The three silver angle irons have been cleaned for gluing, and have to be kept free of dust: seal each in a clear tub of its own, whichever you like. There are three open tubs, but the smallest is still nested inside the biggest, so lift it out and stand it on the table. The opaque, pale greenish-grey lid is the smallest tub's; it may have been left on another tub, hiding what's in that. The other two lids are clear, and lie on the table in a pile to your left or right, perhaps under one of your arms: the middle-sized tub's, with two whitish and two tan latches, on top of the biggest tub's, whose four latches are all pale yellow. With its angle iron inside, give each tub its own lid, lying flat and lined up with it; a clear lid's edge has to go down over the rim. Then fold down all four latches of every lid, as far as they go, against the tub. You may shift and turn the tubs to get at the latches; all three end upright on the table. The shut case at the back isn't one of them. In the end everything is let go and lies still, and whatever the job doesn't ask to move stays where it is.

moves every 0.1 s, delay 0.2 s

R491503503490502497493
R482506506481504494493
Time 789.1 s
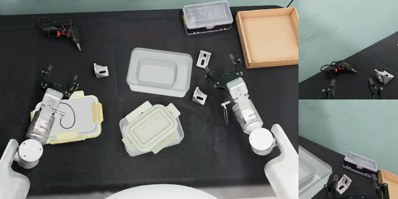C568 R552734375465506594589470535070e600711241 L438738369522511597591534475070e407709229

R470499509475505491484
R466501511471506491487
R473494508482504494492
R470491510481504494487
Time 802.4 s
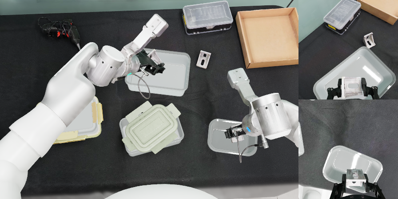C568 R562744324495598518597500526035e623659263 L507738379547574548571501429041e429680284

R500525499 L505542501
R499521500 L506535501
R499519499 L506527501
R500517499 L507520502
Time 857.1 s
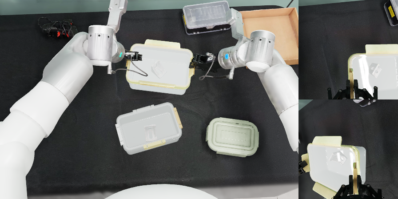C568 R533743376449581528582556489008e592683283 L487742382520590538598484487007e434667290

hold
R494500499499501500493 L495500501500501500494
R487500499499502500493 L488500502500502500494
R479500498500503500493 L481501503499503500494
R476500498501503501493 L479501503499503500494
R474500496500503501493 L476500502500503501494
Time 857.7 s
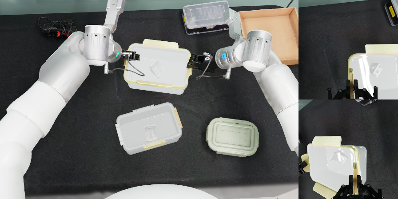C568 R528742376450581530582556485008e590684283 L482742384522590537597483484007e432666290

R473500495500503500493 L475500501500504501494
R470500494500503500493 L473500501500504500494
R469500493500504500493 L472501501499504500494
R468500492500505501493e485516496 L471501500499505501494
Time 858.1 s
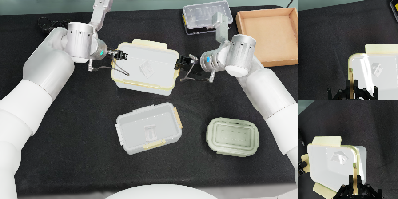C568 R519743374451581532581556482008e587687283 L474742384524590537596483479007e428664289

R467500490500505501493e483518495 L471500499499505501494
R466500488500505501493 L470500497499505501494
R467500487500505500493 L471500497500506500494
R467499486500506500493 L472500495500506500494
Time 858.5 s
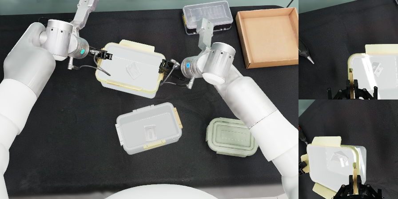C568 R507743371454581536579556475008e582692282 L462742384526590534595483472008e423662288

R467500485500506501493 L472501494499506501494
R468500483500506501493 L474501493499506501494
R470500482500506500493 L475500492499507500494
R470500480501506500493 L476500490499507500494
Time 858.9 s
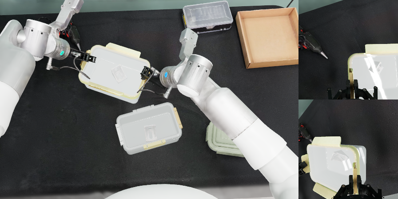C568 R495743365457581540576556468008e576696280 L451742382529590532592484463007e418659287

R471500479501507500493 L477501489500507500494
R473500477500507500493 L480501487500507500494
R474499476500506500493 L481500486499507500494
R476499476500506500493 L483500485499507500494
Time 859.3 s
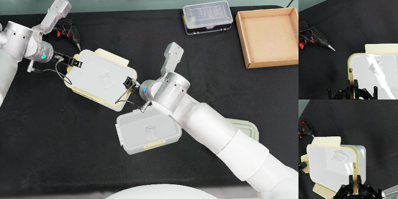C568 R483743356462581544573556460008e571700278 L442742378532590529587484454007e413657285

R477500475500507501493 L484500484499507501494
R478500475500507501493 L486500483499507501494
R480500475500506500493e492498502 L488501483499507500494
R482500475500506500493e494495505 L490501483499506499494
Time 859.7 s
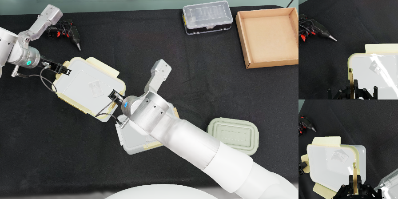C568 R474743346466581548568556453008e565703276 L436741373534590526582484445007e408655281

R485499477501506499493 L492500482500506500494
R486499477501505499493 L493500482500506500494
R486499478500505500493 L493500482499506500494
R489499480500505500493e494493507 L495500484499505500494
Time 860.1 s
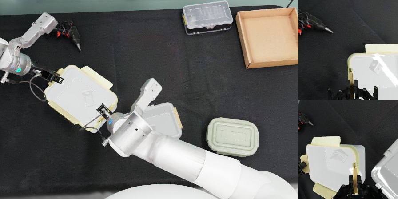C568 R468743336471581551564556447008e561703276 L432742366537590523577484438008e402653278

R490499482500505500493e496490510 L497500485499505500494
R493498486501503500493 L498500487499504499494
R493499487501503500493 L498500488499504500494
R496499493e498494506 L499501492
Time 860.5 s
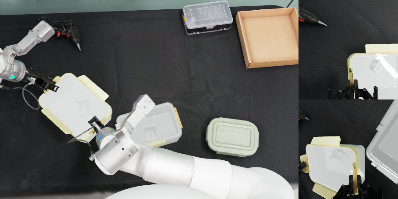C568 R464743328474581552560556443008e558701278 L430742361538590520573484433008e399652275

R499499498e501493506 L500500495
R501498502 L501500498
R501499502 L502500498
R501499502 L501500498
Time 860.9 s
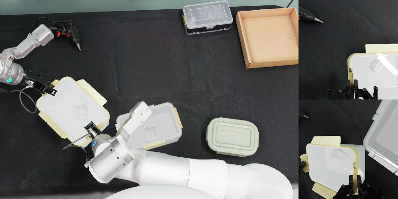C568 R463743326475581552560556442008e557700279 L429742359538591519571484432007e398651274

R501499502
R501499502 L501500499
R501499503 L501500499
R501499502 L501500498
R501499502 L501500498
R501499502 L501500499
R501499502 L501501499
R501499502 L501501498
R501499502501500500517 L501500498500500500518
R501499502501500500517 L501500498500500500518
R500499500500500500514 L501500499500500500514
L498500501
L498500501
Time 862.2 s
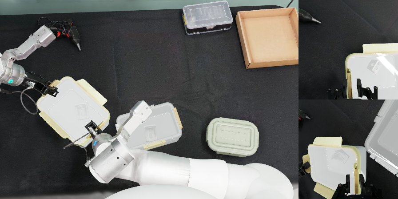C568 R463742327475581554559557443022e557700279 L430742358539590518571484431023e398651274

R500501498 L498500501
R500501498 L498500501
R501501495 L492496505
R502501492 L486493509
R509505490 L483499514
R515509488e518491508 L484504517
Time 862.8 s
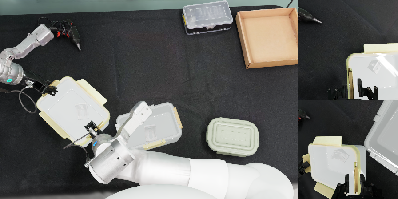C568 R463742326474581553559557443023e559699279 L428741360539590518571483432024e399652275

R514513490e517489510 L488511512
R511511497 L491514508
R506513498 L494515503
R503515498 L496515500
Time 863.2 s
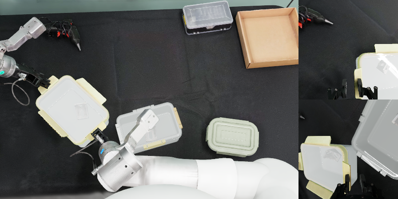C568 R468746322474581553559557443023e563698280 L423743366539590519571484432024e404655279

R500516499e499496503 L499515495
R498516502e497494505 L502515493
R497508506 L503510492
R495504505 L503506493
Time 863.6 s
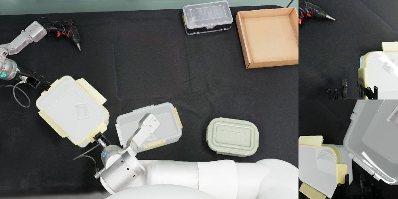C568 R467751322474581553559556442023e563698280 L423749364538591519571484432024e405657279

R496502502 L502502496
R499501502 L503500498
R502500498 L500499502
R505500495 L497499505
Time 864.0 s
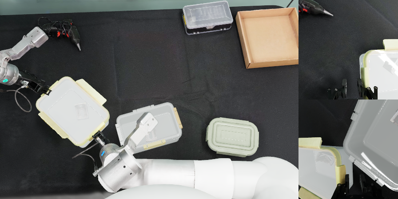C568 R467752323475581553559556442023e563697281 L423750363538591519572485432024e404657279

R507484494e508487509 L495484506
R507468494e509478516 L493469505
R497466518502492506494 L502468488502499502494
R488476536502485511494 L511477470504499503494
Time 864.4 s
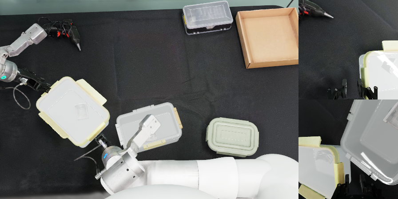C568 R469746320475581552559556442023e566695282 L422744365539590518571483432024e402655277

R491489548501485513489 L519485456505500502489
R489495550501484514492 L522490454506500503492e460498452
R491499552501484513491e500514489 L523494451505500503491e468506454
R490499552501484513495e487512493 L523496452505500503495
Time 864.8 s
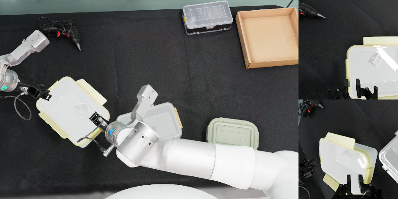C568 R460737339444571543560571463011e570694283 L429738348532591526573494432011e388649261

R490501540499487512491 L518498459504500503491
R493500532499489509494 L515498467503501502494
R496499519500495505500e485499502 L507498483
R500499509e491505497 L501499494
